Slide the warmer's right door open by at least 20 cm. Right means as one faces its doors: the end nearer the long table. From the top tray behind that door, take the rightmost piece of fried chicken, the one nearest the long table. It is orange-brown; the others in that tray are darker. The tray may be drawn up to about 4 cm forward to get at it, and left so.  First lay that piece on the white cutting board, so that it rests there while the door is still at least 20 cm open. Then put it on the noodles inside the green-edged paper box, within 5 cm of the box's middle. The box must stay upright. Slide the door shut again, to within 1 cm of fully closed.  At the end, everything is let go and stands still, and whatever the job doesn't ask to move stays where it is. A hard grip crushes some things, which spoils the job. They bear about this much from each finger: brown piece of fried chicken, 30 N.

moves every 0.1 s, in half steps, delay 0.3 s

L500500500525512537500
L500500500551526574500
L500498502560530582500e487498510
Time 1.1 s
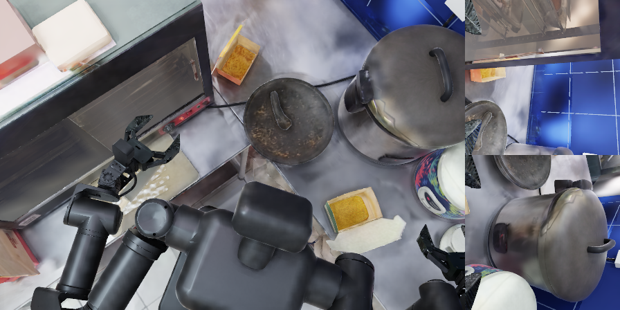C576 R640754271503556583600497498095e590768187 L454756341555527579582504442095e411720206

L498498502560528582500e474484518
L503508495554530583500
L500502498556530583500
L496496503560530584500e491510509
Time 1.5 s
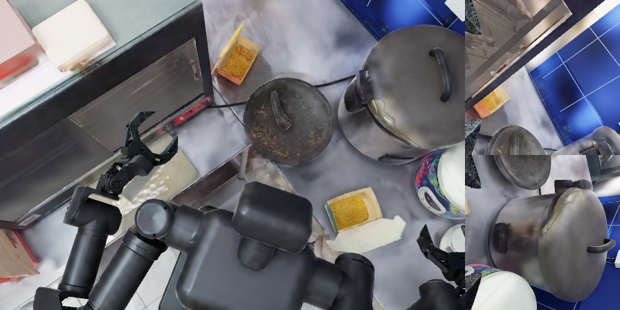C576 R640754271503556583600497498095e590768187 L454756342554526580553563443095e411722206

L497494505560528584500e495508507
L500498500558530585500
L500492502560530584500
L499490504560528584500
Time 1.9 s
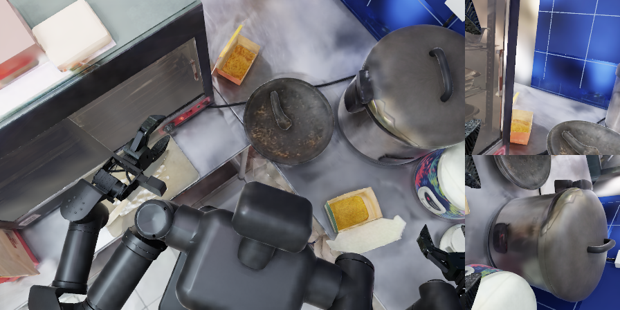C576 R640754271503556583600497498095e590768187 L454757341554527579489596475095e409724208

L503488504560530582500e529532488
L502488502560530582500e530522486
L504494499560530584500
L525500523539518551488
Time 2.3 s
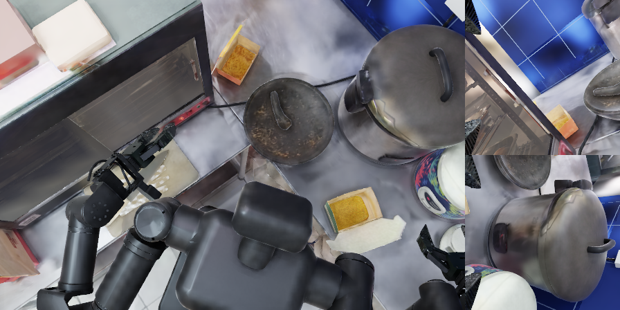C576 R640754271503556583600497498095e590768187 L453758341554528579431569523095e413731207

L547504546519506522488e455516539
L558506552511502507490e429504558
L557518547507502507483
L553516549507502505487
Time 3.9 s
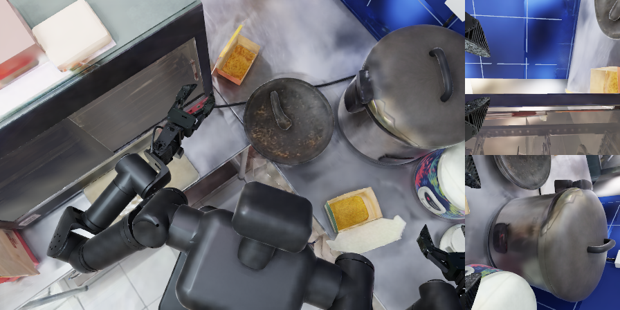C576 R640754271503556583600497498095e590768187 L478764371544522587411501545051e397753247

L508502503506468497494
L508502499506468497492e535546531
L506502501506468497495e540548537
L508504501504468497493
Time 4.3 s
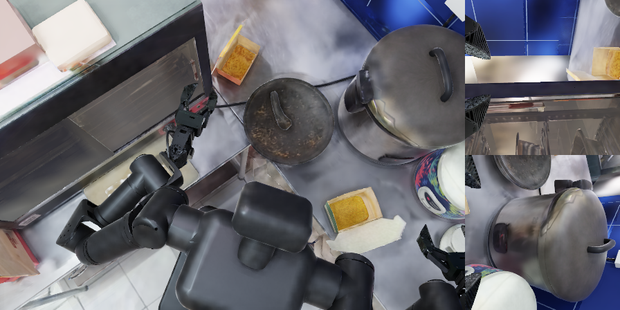C576 R640754271503556583600497498095e590768187 L477765374524519595403497525044e401759252

L505504503504468497495
L506500503506468497493
L505502503506466497495
L506504503506468497492
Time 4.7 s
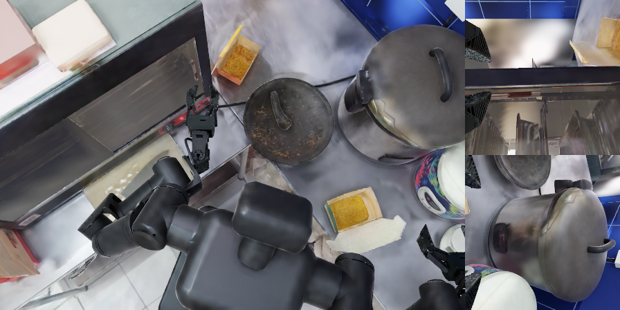C576 R640754271503556583600497498095e590768187 L475766374499515599400497499037e411770257

L505504505506468499494e573536534
L503506506504466499493
L503502506506466499495
L505500503504482497500e537512531
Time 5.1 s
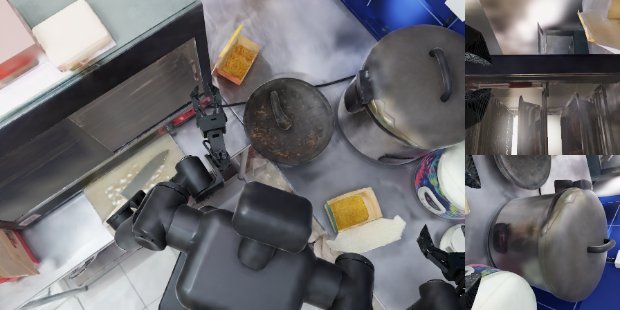C576 R640754271503556583600497498095e590768187 L474767375473511596404499473029e426779262

L508500503e503500520
L503496504
hold
hold
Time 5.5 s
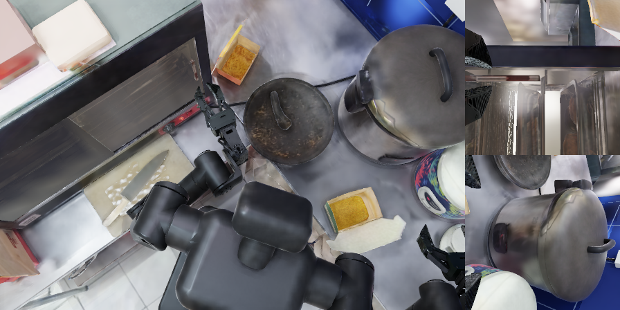C576 R640754271503556583600497498095e590768187 L474767375456509589410500456023e437784267

hold
L489506520
L479510539
L472506542
L473504540e484492527
L478502531e483492525
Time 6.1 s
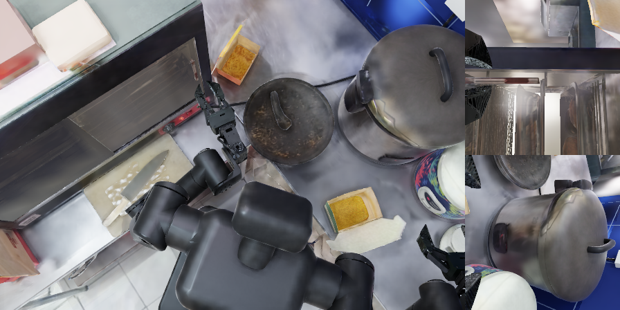C576 R640754271503556583600497498095e590768187 L473768378457509590410501457023e436783269

L481496523
L491498511500500500478
L495498505500500500478
L494498501500498502485
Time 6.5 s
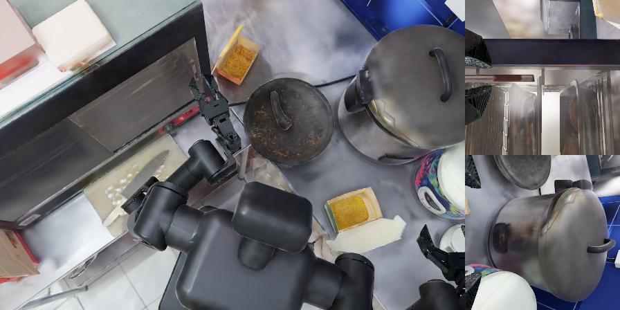C576 R640754271503556583600497498095e590768187 L469769385457509590410500456023e433782273

L498498498500500502491
L498498498500500502491
L498498498500500500491
L489498491
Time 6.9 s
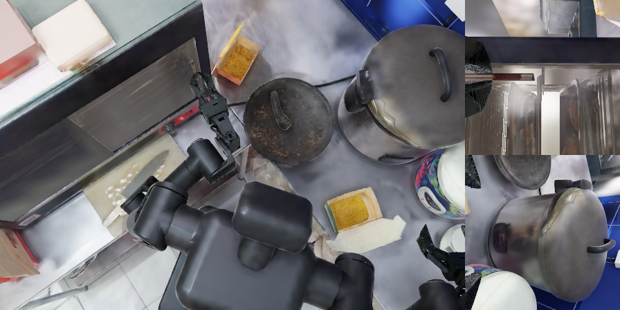C576 R640754271503556583600497498095e590768187 L468769385456509590410500456011e432782273

L477498483
L457498470
L444498459
L446498461
L446498461
L442498458
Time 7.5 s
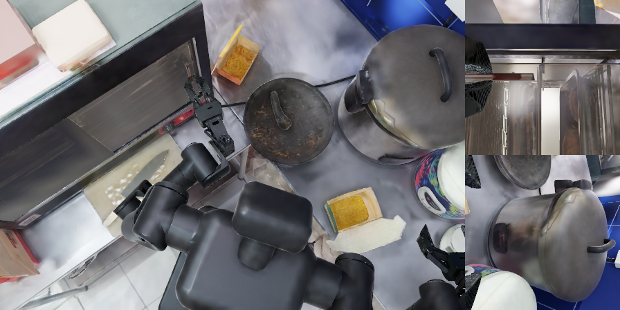C576 R640754271503556583600497498095e590768187 L462769381457510590410500457011e427780268

L444498457
L442500458
L439500456
L442500458e447444451
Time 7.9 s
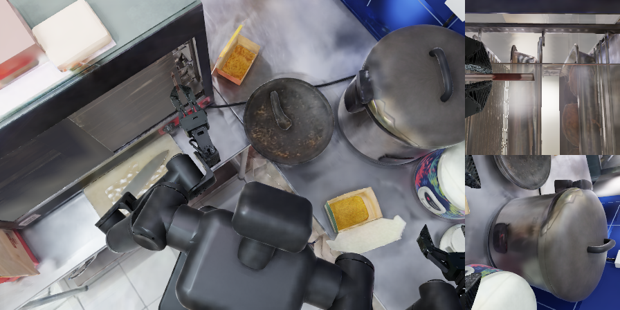C576 R640754271503556583600497498095e590768187 L452769373457510590410501457011e416774258

L442500458e451438452
L439500454
L442500458
L442500458
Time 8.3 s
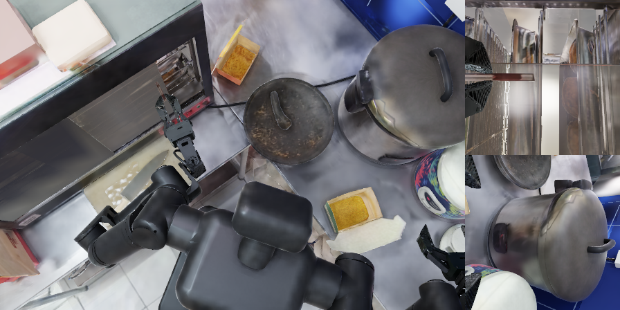C576 R640754271503556583600497498095e590768187 L441769365457509590410501457011e407764247

L439500454
L444500457
L457500468
L468500476
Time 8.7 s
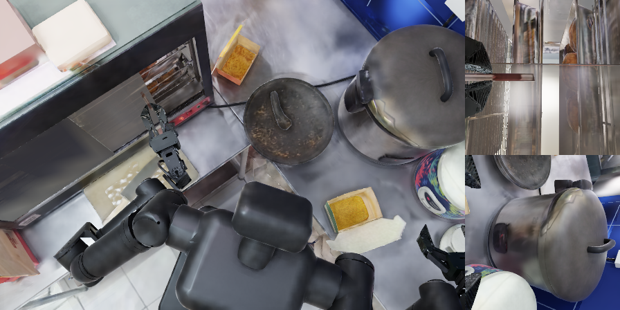C576 R640754271503556583600497498095e590768187 L430769357457509590410501457011e400752236

L482500486500498502514e493478493
L491500493500498502511e492490503
L500500500500500502508
hold
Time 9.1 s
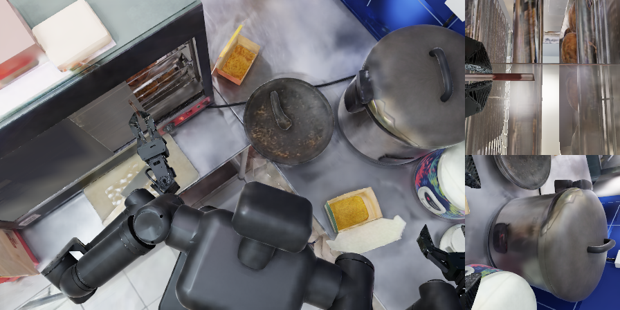C576 R640754271503556583600497498095e590768187 L422769352456509590410501456011e399743229

hold
hold
hold
L510500482
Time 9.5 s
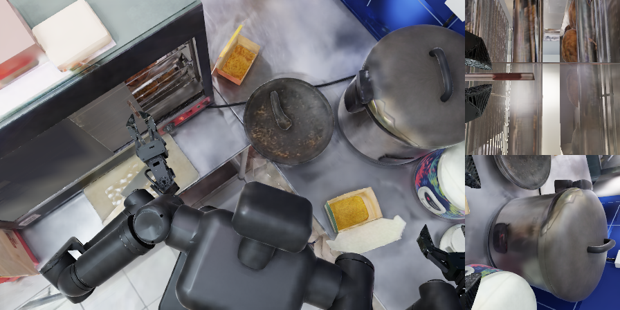C576 R640754271503556583600497498095e590768187 L422769351456509589410500456020e398742229

L520500467
L541502488498500498509
L557500516498500498509
L557488528504502497506
L550482539506504497518
L547478550506504499517
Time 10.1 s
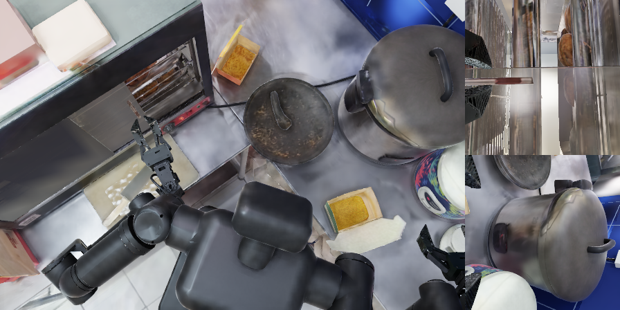C576 R640754271503556583600497498095e590768187 L427770349455509589411498455024e399744229

L545472550506504499513
L542470553506504501523e508544570
L540468557508506501520e508540574
L538468557508506501514
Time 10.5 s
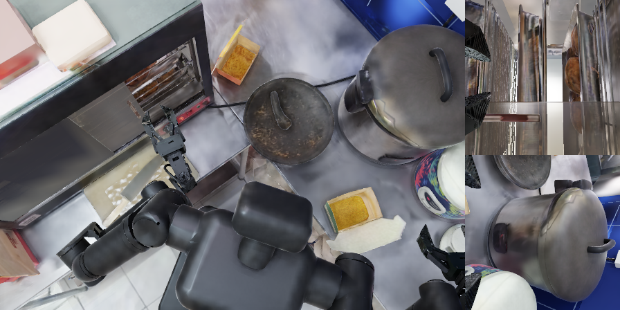C576 R640754271503556583600497498095e590768187 L437767357457507590410499457042e402756240

L539458559506504501522
L543446565508506501518
L531418550508504501522
L517406532504502499514
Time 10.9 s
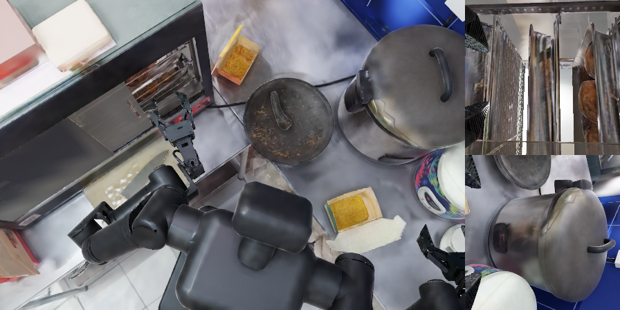C576 R640754271503556583600497498095e590768187 L445762367460504592408499460064e404764253

L509384519506502499515
L502380514506500499510e518506586
L499420508508500499506e510502557
L499460504508500499500
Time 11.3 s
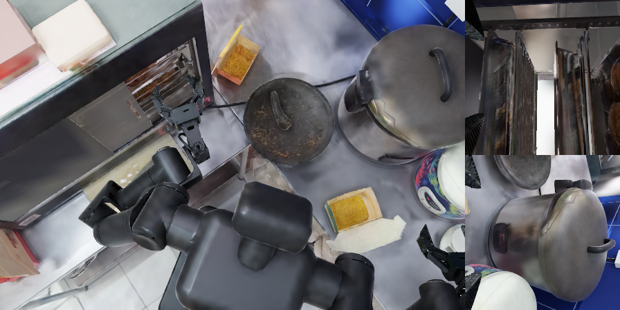C576 R640754271503556583600497498095e590768187 L450748376463503593407498463087e409769267

hold
hold
hold
hold
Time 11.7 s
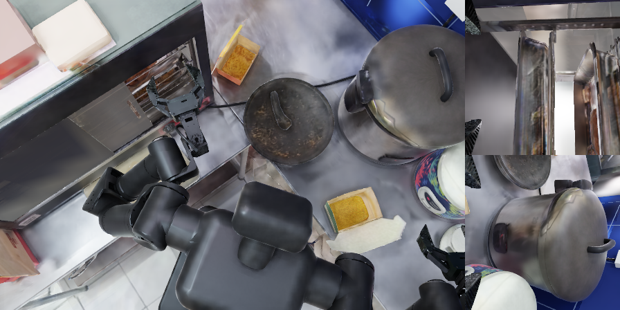C576 R640754271503556583600497498095e590768187 L451736377463500593407500463095e411770276

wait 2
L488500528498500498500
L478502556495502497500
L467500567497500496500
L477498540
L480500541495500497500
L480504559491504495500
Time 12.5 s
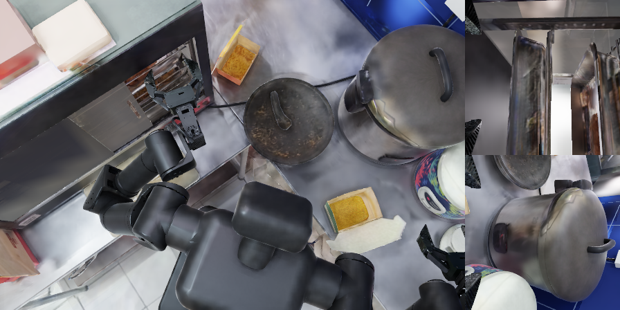C576 R640754271503556583600497498095e590768187 L448736384464503593407501464095e411769279

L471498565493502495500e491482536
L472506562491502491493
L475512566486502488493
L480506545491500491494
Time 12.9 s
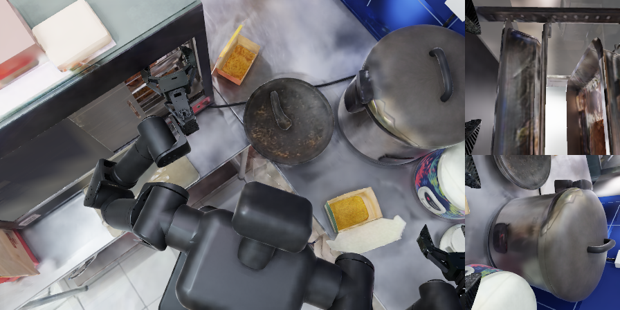C576 R640754271503556583600497498095e590768187 L444737395466508594406502466095e411768284

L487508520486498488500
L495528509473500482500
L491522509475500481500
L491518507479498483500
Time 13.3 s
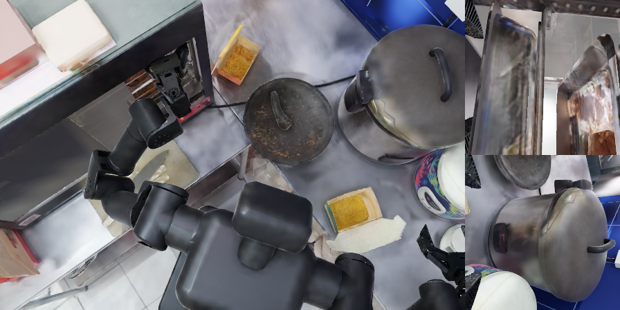C576 R640754271503556583600497498095e590768187 L441740405469520593406506467088e411765291

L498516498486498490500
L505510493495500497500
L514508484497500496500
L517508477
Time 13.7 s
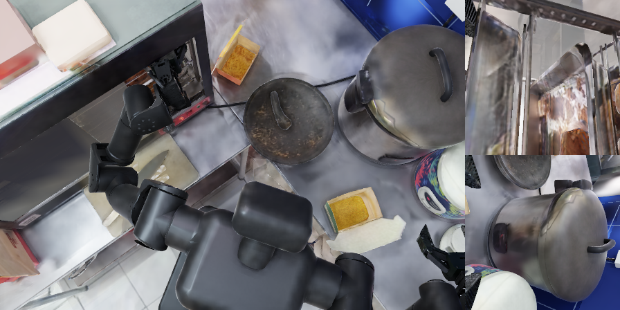C576 R640754271503556583600497498095e590768187 L440746405472539588407512465088e414764297

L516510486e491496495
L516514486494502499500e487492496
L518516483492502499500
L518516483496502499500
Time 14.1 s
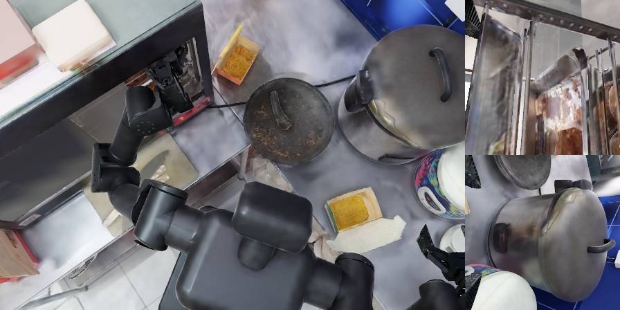C576 R640754271503556583600497498095e590768187 L442745403472540587408514464088e415765297

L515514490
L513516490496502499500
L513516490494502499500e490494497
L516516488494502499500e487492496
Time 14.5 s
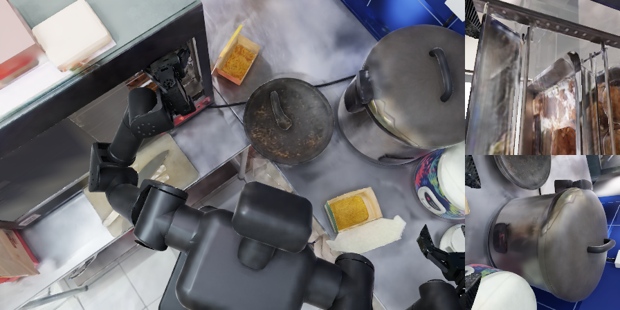C576 R640754271503556583600497498095e590768187 L443745400472542587408514464088e413764297

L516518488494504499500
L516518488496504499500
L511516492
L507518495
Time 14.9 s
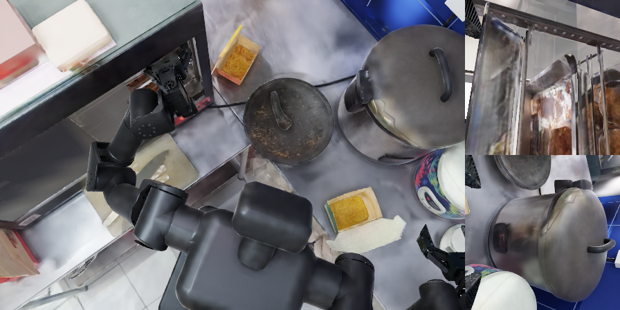C576 R640754271503556583600497498095e590768187 L445746398473543586408514464088e412763297

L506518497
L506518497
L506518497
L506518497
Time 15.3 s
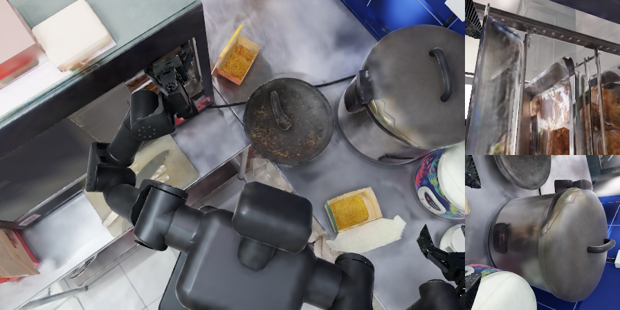C576 R640754271503556583600497498095e590768187 L446745397473543586408514464088e412763296

L506518497
L506518497
L506518497
L506518497
L506518497
L506518497
L506518497
L506502497507500509500
L504488497521500517500
L505476495525502521500
L503474494525502521500
L511484466523498519500
L520498443516494516500
L525506446510496511500
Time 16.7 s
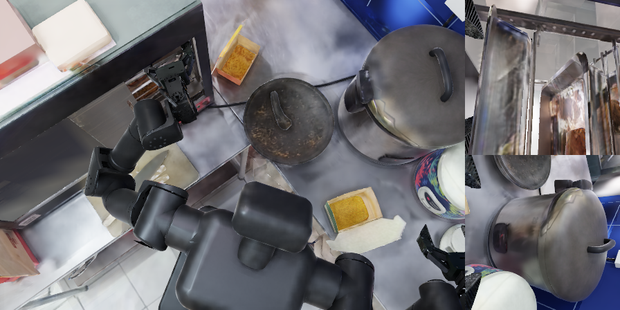C576 R640754271503556583600497498095e590768187 L445741398469525592406509466088e411765292

L520504457507496507507
L517504461505496507507
L516504468505498505506
L512504474503498504500e520520483
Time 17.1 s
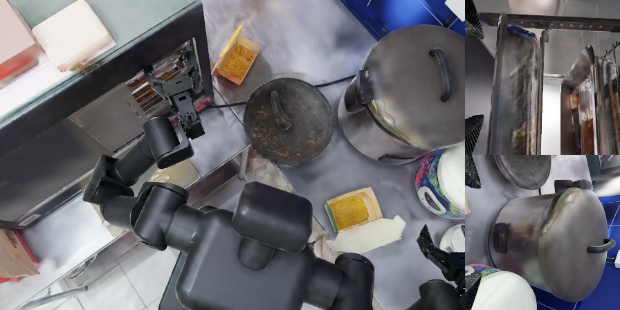C576 R640754271503556583600497498095e590768187 L448738388463510592408503462088e411768285

L509506479502498502500e524522483
L508502483502498502500
L508504485
L506502487502498502500
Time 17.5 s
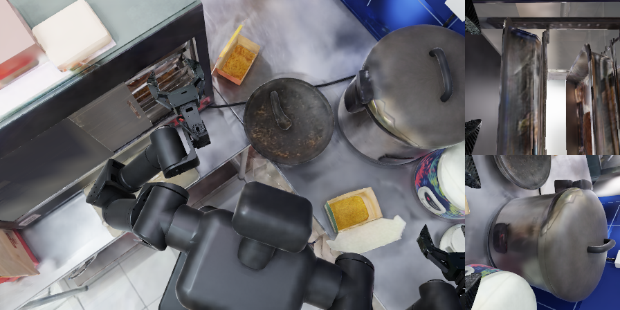C576 R640754271503556583600497498095e590768187 L450738382460505591409501460095e413770282

L506502487e518516485
L508504487500500502500e522518483
L505504489500500502500
L503504495
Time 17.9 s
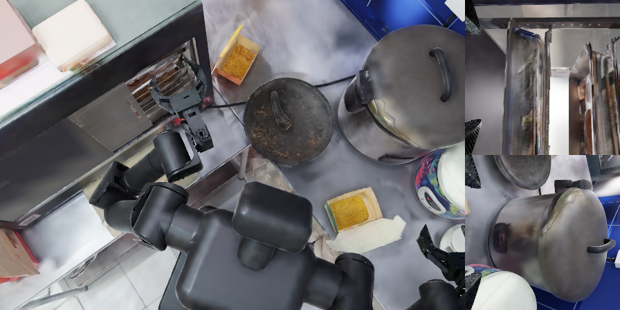C576 R640754271503556583600497498095e590768187 L451737379458503591409501458095e414771281

L502504500
hold
hold
L488500526498498498500
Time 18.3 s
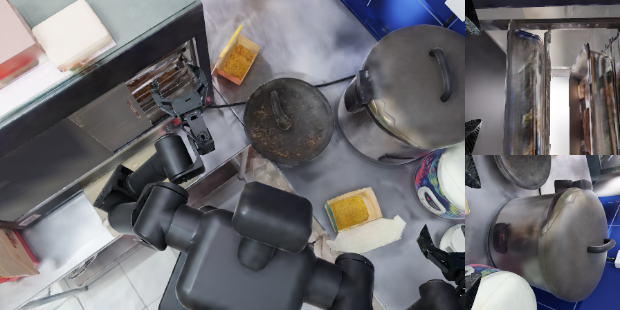C576 R640754271503556583600497498095e590768187 L451738378458502591409500458095e417773279

L473500552
L461494566497496496500
L473496538e513504518
L477496540495496495500
L478506556488498490500
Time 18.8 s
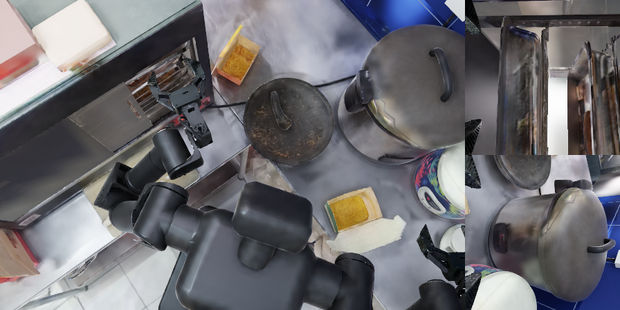C576 R640754271503556583600497498095e590768187 L449738385458504591409501458095e417773281

L474500556491496491500
L478506544486498488500
L485520538477500483500
L480520531479496483500e545502548
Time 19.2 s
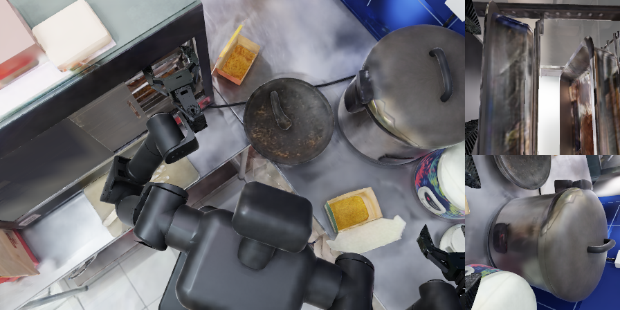C576 R640754271503556583600497498095e590768187 L444740394457512589410502456095e421774288

L483522523481496482500e544502538
L487522520486500486500
L483516525491500491500
L488510516495498497500
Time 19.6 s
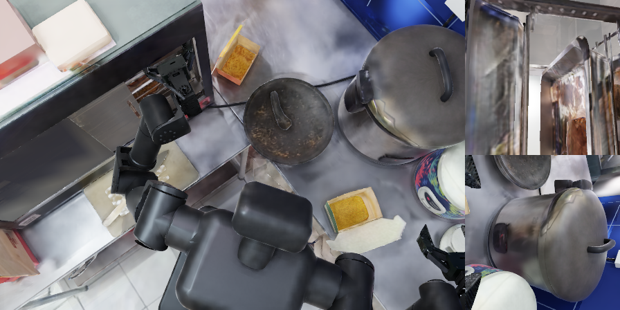C576 R640754271503556583600497498095e590768187 L441745401458530586411505455095e427773296

L490510514
L492512515
L490514514496500501500e510502503
L493512507e514504502
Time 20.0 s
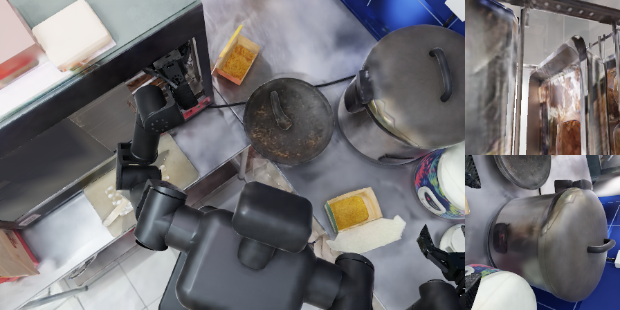C576 R640754271503556583600497498095e590768187 L439747404460537584411507455095e430772300

L493508509
L495506511
L493506509
L493508509
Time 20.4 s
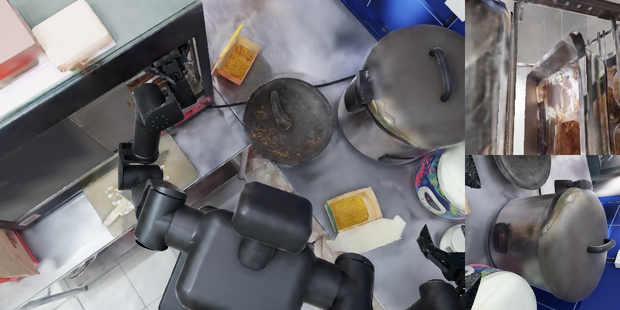C576 R640754271503556583600497498095e590768187 L438749407460538583411506455095e431773300

L491508511500500498500
L495506507498500498492
L496504501498500500492e508502501
L498502500500500500484
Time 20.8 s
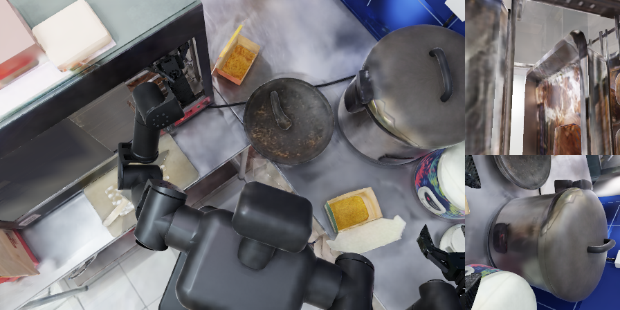C576 R640754271503556583600497498095e590768187 L437750409460538584411507455095e431773300

L500500500500500500484
L500500500500500500484
L500500500500500500484
L500502500500500500484
